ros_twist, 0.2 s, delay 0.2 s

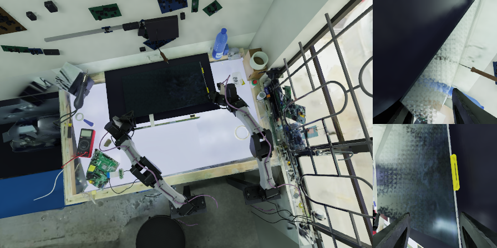R 607 -16 47, 48 64 -60, -9 -65 -76, 51. L 575 460 35, 80 -37 -47, 52 4 85, 38. Camera 229 193 1252, 19 -4 -98, -17 -99 0

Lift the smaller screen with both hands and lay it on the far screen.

right_twist: {linear: {x: -0.014, y: -0.072, z: -0.018}, angular: {x: -0.02, y: -0.10, z: 0.08}}
right_gripper: {position: 0.050}
left_twist: {linear: {x: -0.027, y: 0.040, z: 0.058}, angular: {x: 0.12, y: -0.30, z: -0.05}}
left_gripper: {position: 0.050}
